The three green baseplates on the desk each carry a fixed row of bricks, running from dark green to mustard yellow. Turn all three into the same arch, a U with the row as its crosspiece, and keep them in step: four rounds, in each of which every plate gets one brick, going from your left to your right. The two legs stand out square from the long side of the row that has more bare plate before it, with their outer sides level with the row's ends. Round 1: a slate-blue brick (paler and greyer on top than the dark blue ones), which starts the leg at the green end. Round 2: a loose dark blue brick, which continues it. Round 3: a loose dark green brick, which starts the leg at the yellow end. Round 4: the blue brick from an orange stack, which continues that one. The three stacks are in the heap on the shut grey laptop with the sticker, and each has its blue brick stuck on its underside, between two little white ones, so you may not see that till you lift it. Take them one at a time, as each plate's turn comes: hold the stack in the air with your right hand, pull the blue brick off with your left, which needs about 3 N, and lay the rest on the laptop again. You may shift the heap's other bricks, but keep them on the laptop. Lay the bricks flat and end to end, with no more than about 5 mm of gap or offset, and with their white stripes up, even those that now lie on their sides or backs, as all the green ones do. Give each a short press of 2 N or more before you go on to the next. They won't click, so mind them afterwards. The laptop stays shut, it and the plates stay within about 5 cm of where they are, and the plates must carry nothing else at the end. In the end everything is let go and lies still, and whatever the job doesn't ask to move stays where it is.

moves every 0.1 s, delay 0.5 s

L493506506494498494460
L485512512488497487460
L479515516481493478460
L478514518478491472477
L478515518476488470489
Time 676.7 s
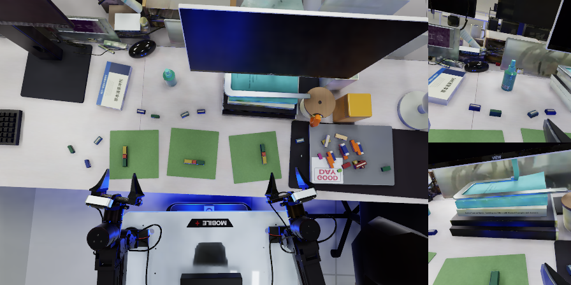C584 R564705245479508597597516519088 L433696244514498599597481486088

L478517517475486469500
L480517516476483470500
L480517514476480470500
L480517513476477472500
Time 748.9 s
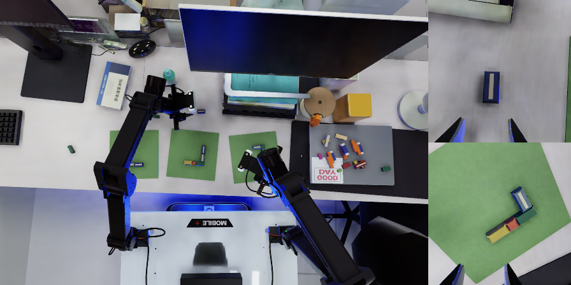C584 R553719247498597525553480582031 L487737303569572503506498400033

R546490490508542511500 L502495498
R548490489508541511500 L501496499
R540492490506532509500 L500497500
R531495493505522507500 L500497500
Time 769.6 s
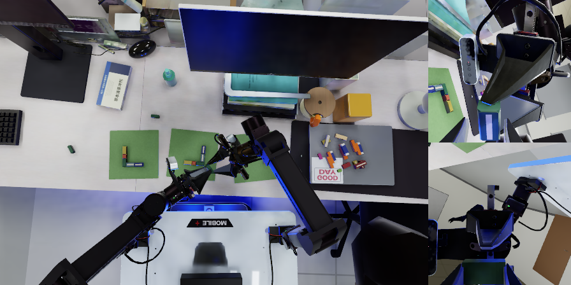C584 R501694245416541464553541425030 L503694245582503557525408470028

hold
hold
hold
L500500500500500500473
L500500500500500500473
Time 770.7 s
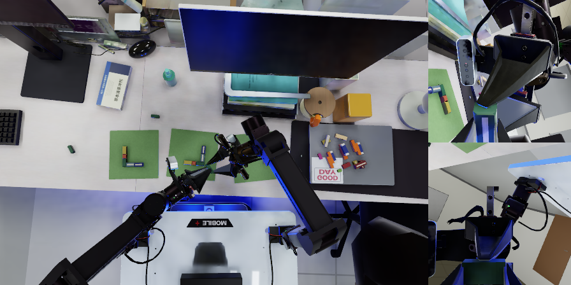C584 R501694245416541464553540425030 L503694246582503557524408469014

R504499501500500500513
R509497503
R518493507
R523490509
R531493505503499498500 L486504498497498502490
R535498500507499497500 L471509496494496504490
R548508494519498491500 L457521502484491509490
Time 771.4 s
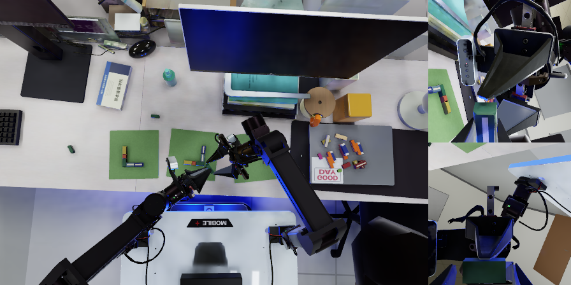C584 R502693246416541464552540425044 L503694246582503557524408469014

R559515490530498487500 L451531509476487513490
R563519489536497482500 L448538512468483515490
R560521492537497479500 L449539513465480516490
R558521493535496475500 L450538512464478515490
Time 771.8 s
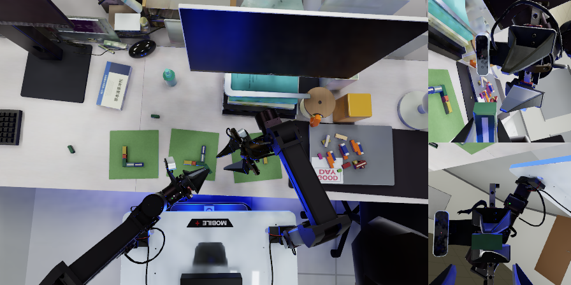C584 R513690250416542466551542425044 L498693245580504560526408472014

R557520494534496473500 L450538511464476514490
R558520495531496470500 L452536510465475512490
R559519495528496467500 L452534509465475511490
R562519495524496464500 L452532508466474509490
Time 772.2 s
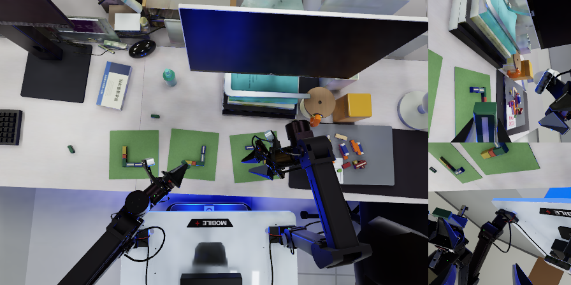C584 R532694247424563484559557442044 L481701249567532568540409503014

R565519494522497462500 L452531507466473509490
R569519494517498462500 L451531507466473508490
R571518494513499462500 L449532507466473507490
R559515495508499470500 L446535506467473507490
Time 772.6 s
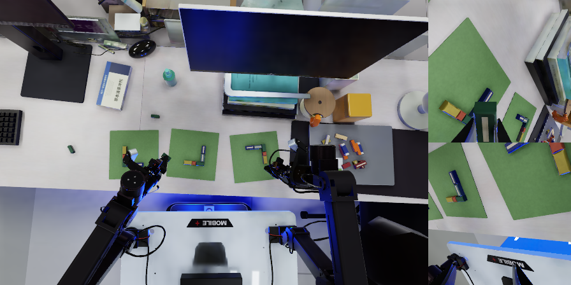C584 R555701243452586516581551471044 L461714256534572560544431558014

R546510496505499477500 L445538505467474506490
R526505500503499487500 L460532501475481504490
R513502501501500493500 L476525496483488503490
R506500501500500496500 L492511494491495502490
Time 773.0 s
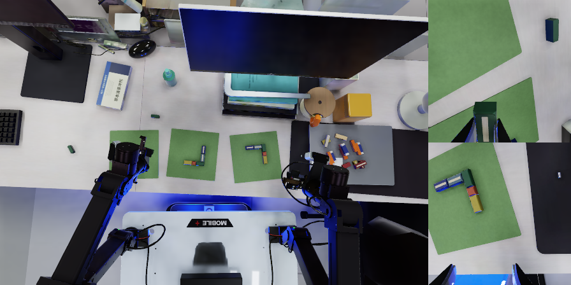C584 R575707240486593535596522480044 L446723262512592537526461588014

R505500500500501497500 L497504494495498501490
R505501500 L498500493497499501490
R505501500 L498500493
R504500500 L498500493
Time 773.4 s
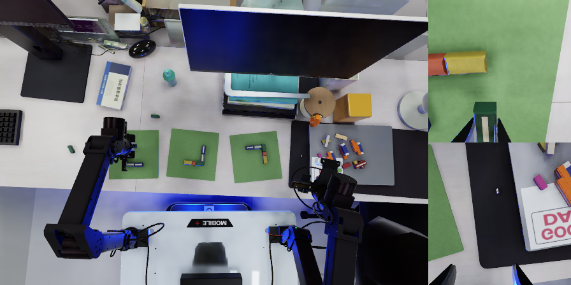C584 R589711239506591541598501482044 L428736266500600504499496600014

R502500500 L498500493
L499500495
L499500497
L500500498
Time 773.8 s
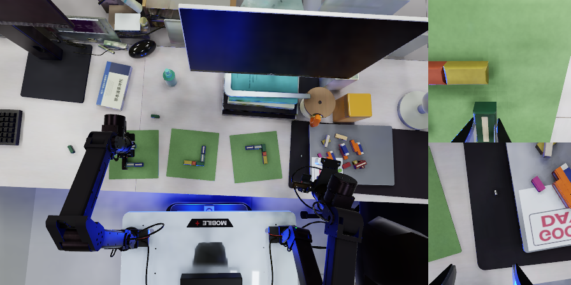C584 R589711239507591540598500482044 L428737266499600503498497600014

hold
hold
hold
L500508499500500498490
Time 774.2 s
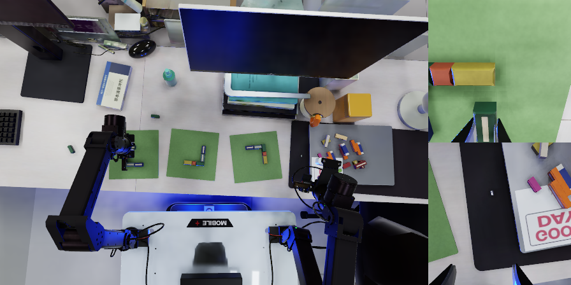C584 R590711239509591541598499481044 L427737265498600501497499600014

L501515499499500496490
L501512501500500496490
L501507502
L498503502
L495502501
L497504501
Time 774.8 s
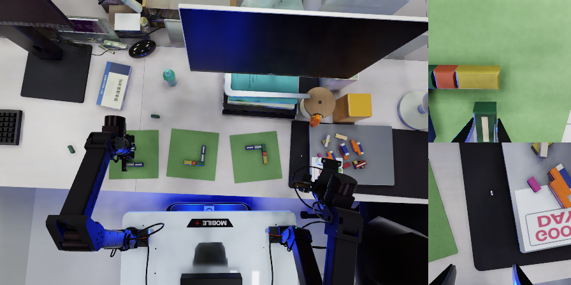C584 R590711239509591540598499481044 L427739264499600500496500600014

L500507501
L502506501
L502503501
L502503501
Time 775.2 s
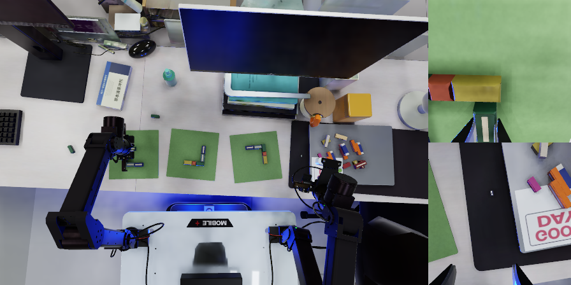C584 R590711239509591540598499481044 L426741264501600500496500600014

L502503501
L502503501
L502503501
L502502501
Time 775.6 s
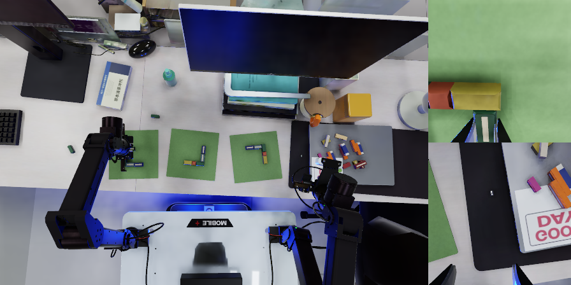C584 R590711239509591540598499481044 L425742264501600500496500600014

L501502501
L501502501
L501502501
L501502501
L501502501
L501502501
L501502501500500499515
L501502501500500499515
L501502501500500499512
L500499502
L499499502
L499499502
L499499502
L500489502
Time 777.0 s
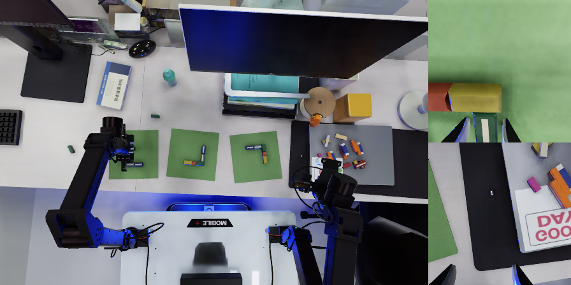C584 R590711239509591540598499481044 L426743264502600499496501600027

L500479501
L499482498
L500489495
L500496495
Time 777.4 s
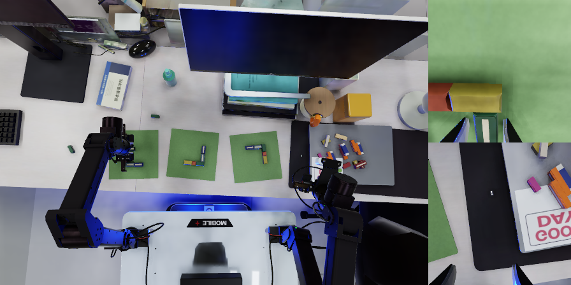C584 R590711239509591540598499481044 L426743264503600500496500600027

L499496496
L499496496
L500496496
L500497497
